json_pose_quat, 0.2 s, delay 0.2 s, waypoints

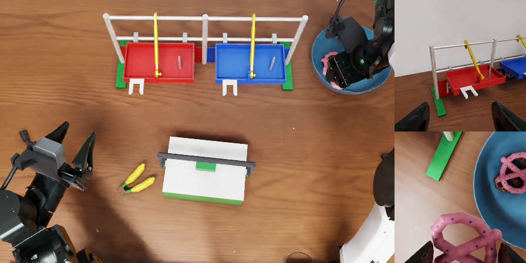R 436 -276 145, 22 16 -96, 44 -90 -5, 50. L 256 255 239, 93 -36 -3, -36 -93 0, 51. Camera 28 32 901, 33 1 -94, 1 -100 -1
{"right": {"position": [0.436, -0.276, 0.145], "rotation": [0.054, -0.966, -0.219, -0.127], "gripper": 0.050}, "left": {"position": [0.256, 0.255, 0.239], "rotation": [0.128, 0.707, -0.130, 0.684], "gripper": 0.051}}

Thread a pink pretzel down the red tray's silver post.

{"right": {"position": [0.415, -0.206, 0.185], "rotation": [0.053, -0.963, -0.226, -0.140], "gripper": 0.048}, "left": {"position": [0.256, 0.256, 0.239], "rotation": [0.127, 0.707, -0.128, 0.684]}}
